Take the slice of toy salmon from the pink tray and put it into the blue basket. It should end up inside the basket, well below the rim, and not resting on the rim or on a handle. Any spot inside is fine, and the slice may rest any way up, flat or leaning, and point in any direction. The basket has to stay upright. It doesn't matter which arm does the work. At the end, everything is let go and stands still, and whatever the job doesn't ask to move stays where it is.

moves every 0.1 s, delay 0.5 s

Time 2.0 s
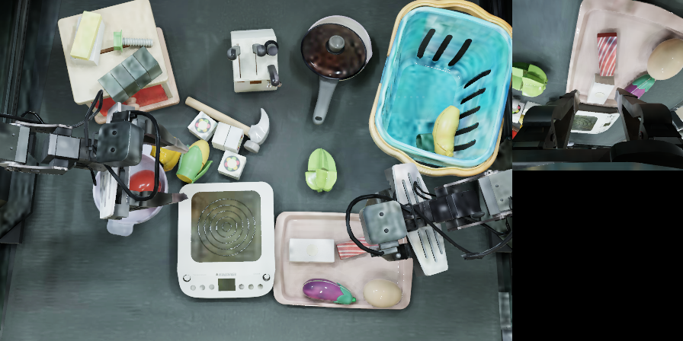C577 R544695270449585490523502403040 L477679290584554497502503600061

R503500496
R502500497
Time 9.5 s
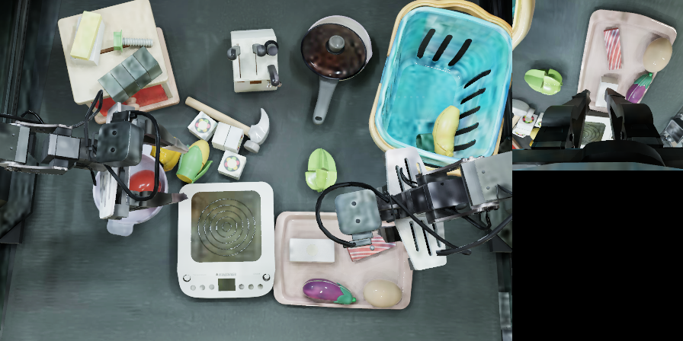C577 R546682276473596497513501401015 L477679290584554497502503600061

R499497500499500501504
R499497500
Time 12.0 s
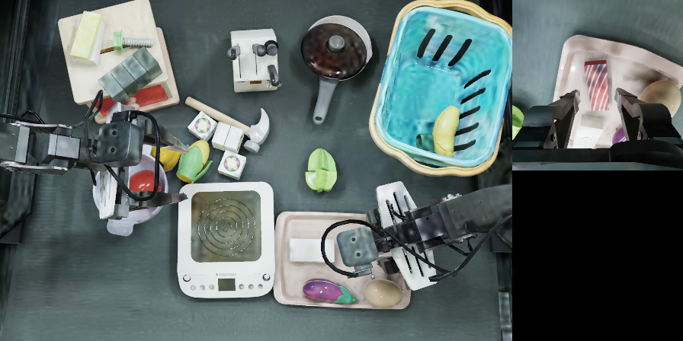C577 R549709267473596494525501403039 L477679290584554497502503600061

R503510497
R502506498
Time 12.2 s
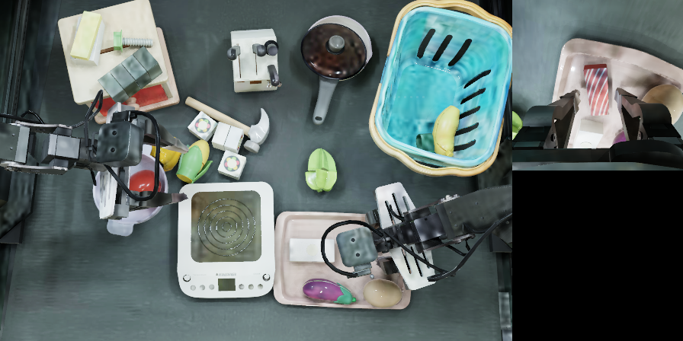C577 R549711267473596494525501403039 L477679290584554497502503600061

R504506498
R505506499
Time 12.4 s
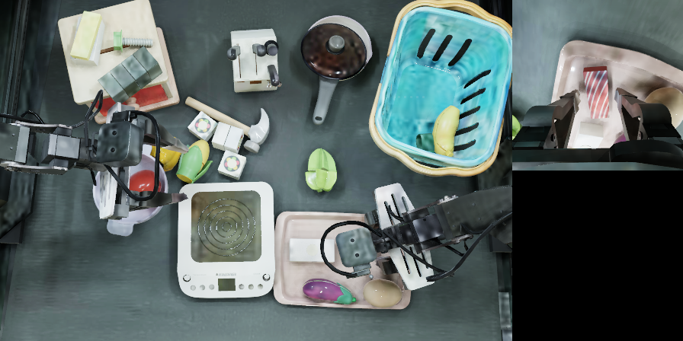C577 R549712267473596494525501403039 L477679290584554497502503600061

R505505499
R506505499
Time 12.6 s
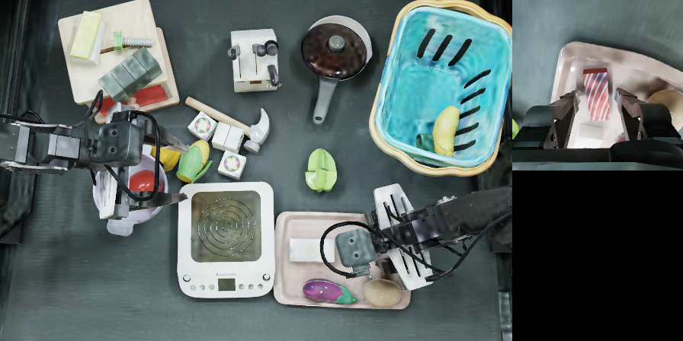C577 R549713267473596494525501403039 L477679290584554497502503600061

R506505499
R506505499
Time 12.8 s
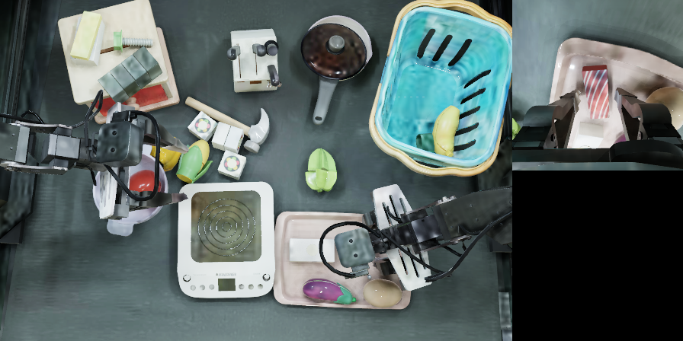C577 R548713267472596493525501403039 L477679290584554497502503600061

R505505499
R505505499
R505505499
R506506499
R506505499
R506505499
R505505499
R506506499
R506503499500499498494
R506499499500499498494
R506500499500499497489
R506501500501499498489
R503501499500499499489
R503501499500499499489
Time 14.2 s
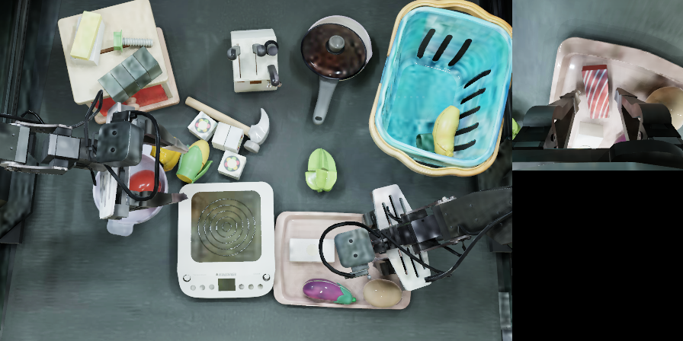C577 R548713267472596493524500403038 L477679290584554497502503600061

R500489498499500501489
R497477497499500504494
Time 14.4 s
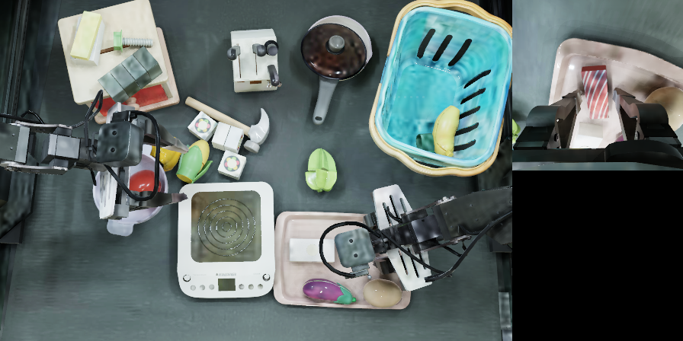C577 R549713267473596493525500403032 L477679290584554497502503600061

R494461496499499504494
R494452496499499503494
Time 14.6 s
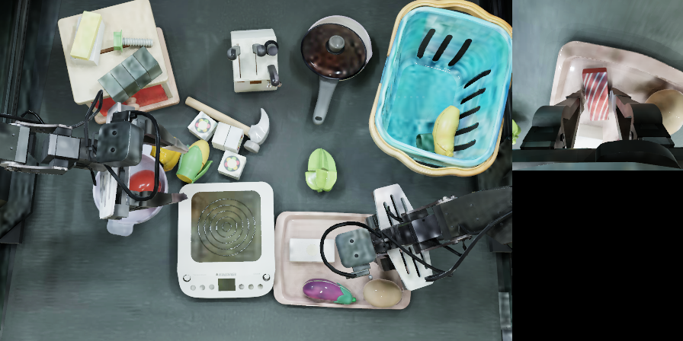C577 R549713267473596494525501403026 L477679290584554497502503600061

R494464495499499502504
R495480496
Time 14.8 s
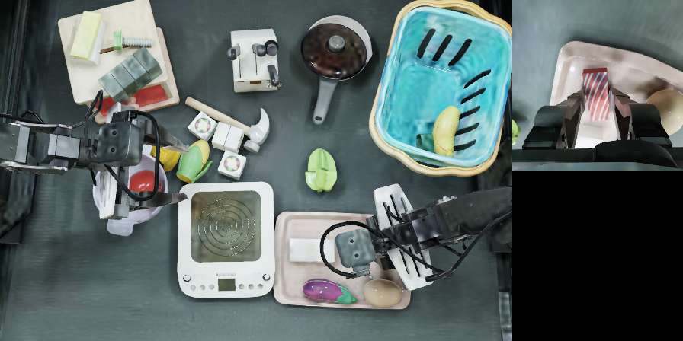C577 R549712267474596494525500403025 L477679290584554497502503600061

R495490496
R495493496499499503500
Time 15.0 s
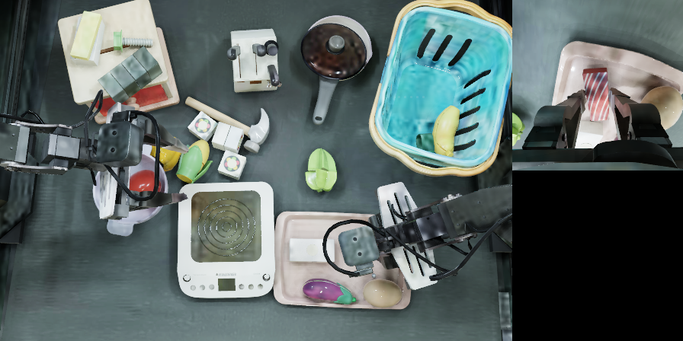C577 R549707267472596494524501403025 L477679290584554497502503600061

R494493496499499503500
R494493496499498503500
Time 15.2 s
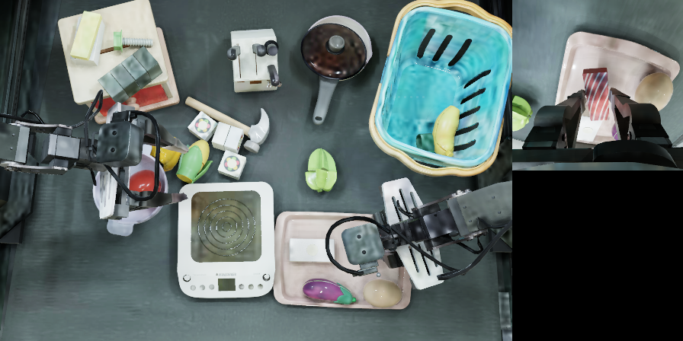C577 R549702267472596494524501403025 L477679290584554497502503600061

R495494496
R495494496
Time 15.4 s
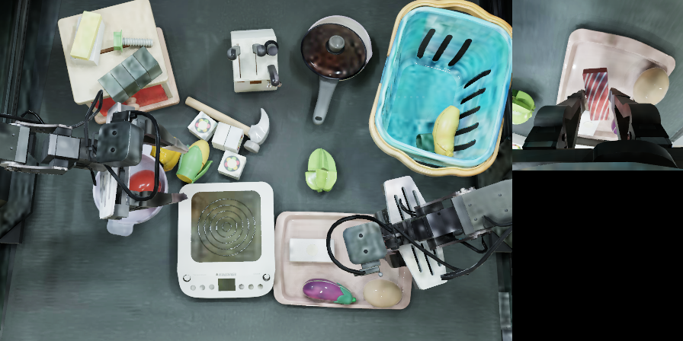C577 R549700267473596494524501403025 L477679290584554497502503600061

R495494496
R495494496
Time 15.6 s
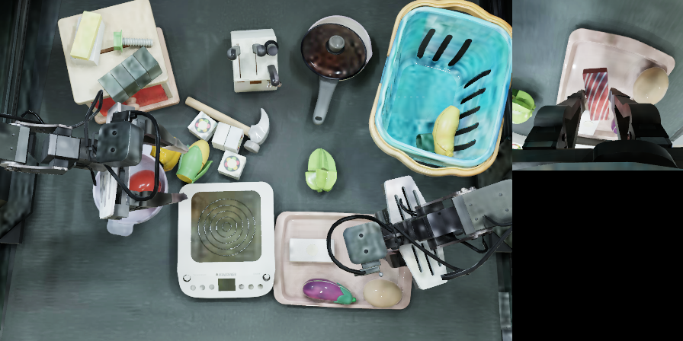C577 R549700267472596494524501403025 L477679290584554497502503600061

R495494496
R496495496
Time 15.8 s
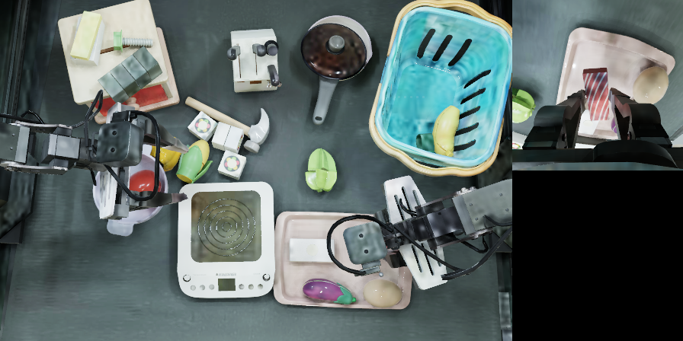C577 R549700267472596494525501403025 L477679290584554497502503600061

R496495496
R496495496
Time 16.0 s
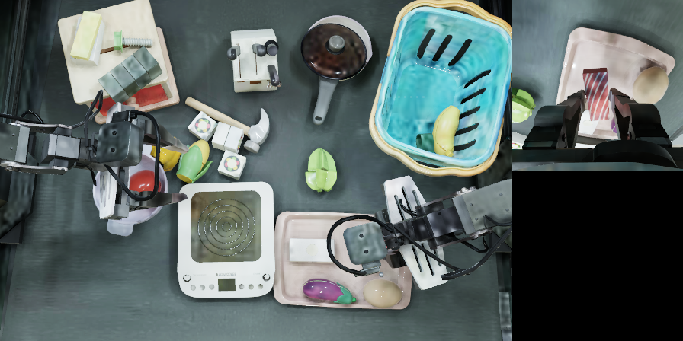C577 R549700267472596493525501403025 L477679290584554497502503600061

R496495496
R496495496
R496496497
R497497498
R497497498
R498498498
R497497498
R498498498
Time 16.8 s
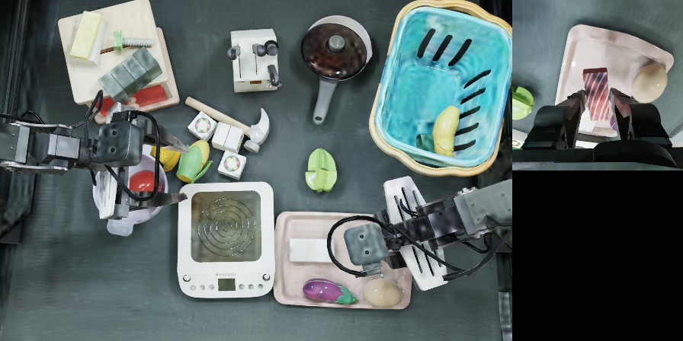C577 R548699267471595493525501403025 L477679290584554497502503600061

R498498498
R498498498
R498498498
R498497498
R498498498
R499498499
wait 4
R500483501500502500500
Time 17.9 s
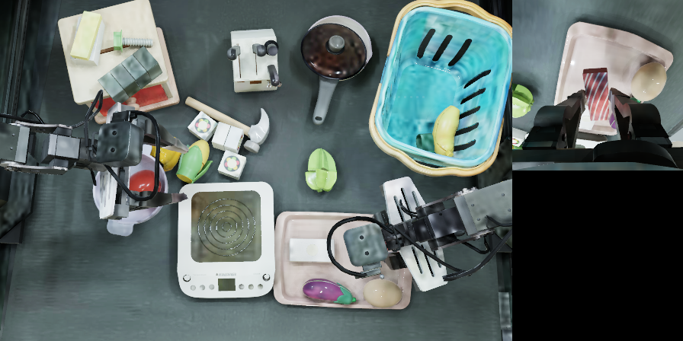C577 R548699266470595493525500403025 L477679290584554497502503600061

R501468503500504500500
R504454512500508499500
R508447520500511499500
R513452535500514499500
R517460546500515499500
R518477548500514498500
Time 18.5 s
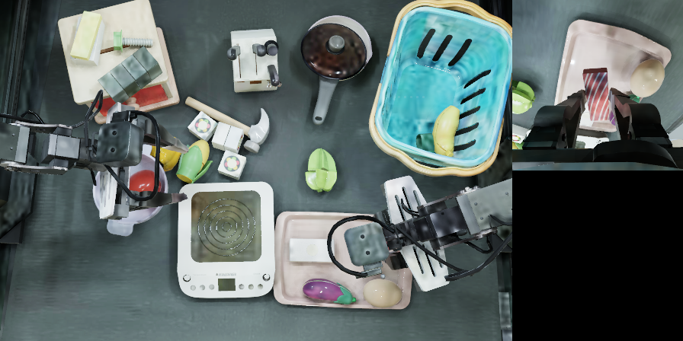C577 R548694266470595493524500403025 L477679290584554497502503600061

R517488544500512498500
R517495541500511498500
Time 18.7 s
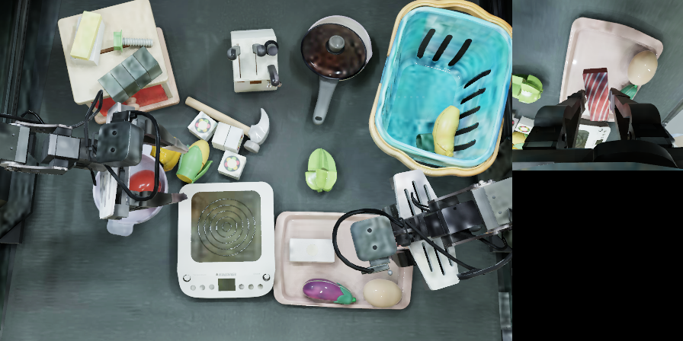C577 R549687268470595494521500402025 L477679290584554497502503600061

R512500527500508498500
R514505527499508498500
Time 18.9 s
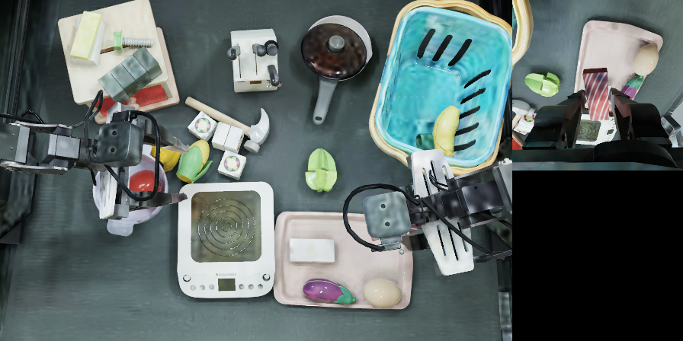C577 R553677276470595497511500401025 L477679290584554497502503600061

R517507531499507497500
R520507540499510497500
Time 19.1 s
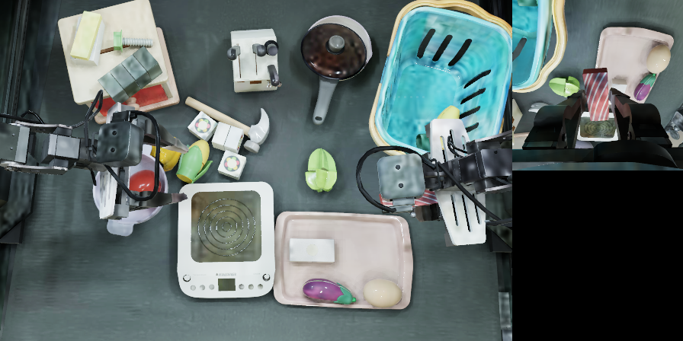C577 R555673284470595499504500400025 L477679290584554497502503600061

R515507528499508497500
R515508526499508497500
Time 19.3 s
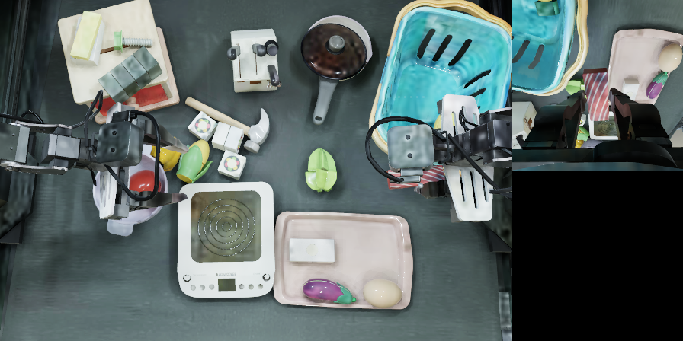C577 R557672290469595501498501400025 L477679290584554497502503600061

R516508528498508496500
R520508537498511497500
